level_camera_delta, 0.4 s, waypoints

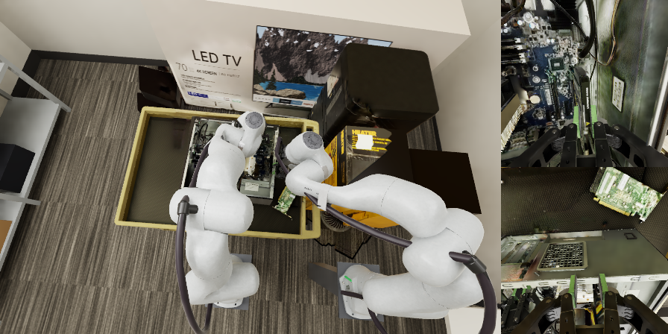R 118 1035 315, -25 97 1, -11 -2 -99, 35. L 21 1118 508, 1 97 23, 11 -23 97, 17. Camera 1218, 0 95 30, 100 0 0

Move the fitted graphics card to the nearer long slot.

R504525495499500501501 L501476508503500500483
